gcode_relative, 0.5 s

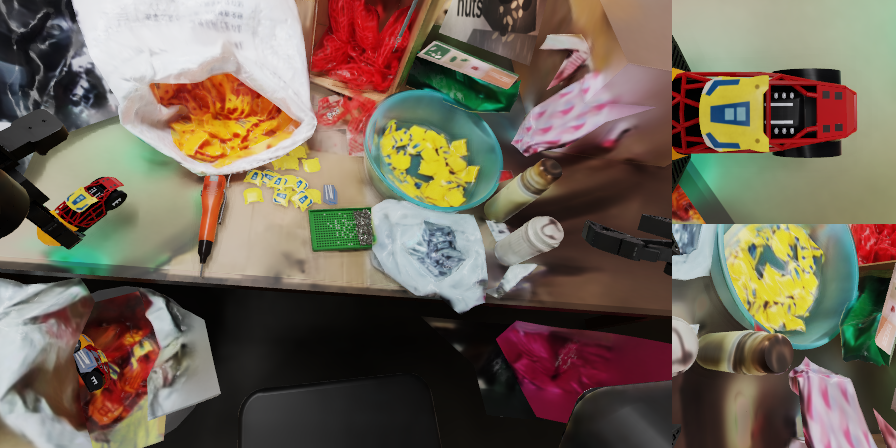R 350 -339 256, 68 6 -73, 9 -100 0, 108. L 425 559 67, -1 0 -100, -67 -74 1, 54. Camera 146 199 704, 41 -18 -90, -8 -98 16

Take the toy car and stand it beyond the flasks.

T1 G91 G1 X13.4 Y74.4 Z-1.9 A2.5 B-5.3 C12.3 S107.8
T2 G91 G1 X4.4 Y-91.5 Z58.1 A-0.3 B-0.4 C-15.7 S43.1
